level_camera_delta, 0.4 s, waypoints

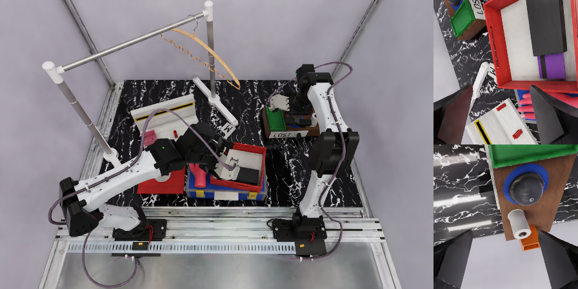R 351 779 589, 1 98 19, 4 -19 98, 84. L 21 707 379, 72 64 26, -31 64 -70, 72. Camera 947, 0 86 50, 100 0 0

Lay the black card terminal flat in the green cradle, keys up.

R490482463514532532501 L514532481464482526499
